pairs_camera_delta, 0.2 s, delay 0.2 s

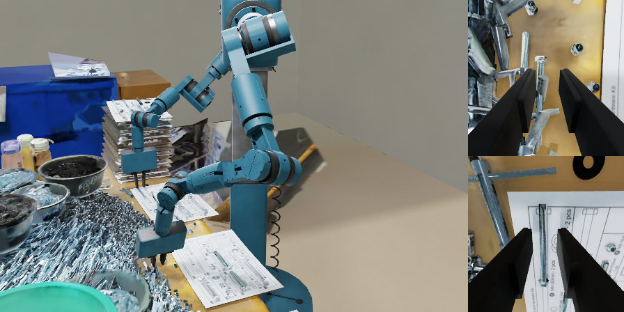R -394 119 2092, -3 92 39, 90 -15 41, 21. L -236 325 1544, -19 71 68, 90 -15 42, 21. Base. Camera 873, 0 -94 -34

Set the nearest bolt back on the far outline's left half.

R: position x=+55 y=+12 z=-57 rotation rx=-2.8 ry=+1.8 rz=-0.6 grip=-1 | L: rotation rx=+0.0 ry=+0.1 rz=+0.1 grip=-3 | base forward=+0 left=+0 turn_left=+0.0
